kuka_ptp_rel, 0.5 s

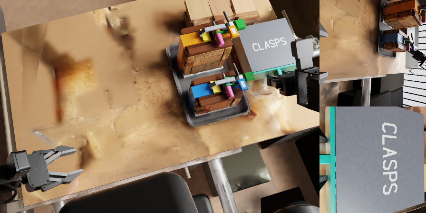R joints -156 -126 158 -107 -64 57 -7, 392 -501 41, 56 -2 -83, -4 -100 0, 46. L joints -36 85 -74 -126 42 -3 -31, 284 142 136, 9 -86 -50, -100 -10 0, 50. Camera 118 -40 932, 30 -8 -95, -27 -96 0

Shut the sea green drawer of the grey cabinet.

R: PTP_REL {A1 10.86, A2 -2.48, A3 -18.58, A4 -11.56, A5 -7.00, A6 9.39, A7 -2.17}
R: GRIP(44.8)
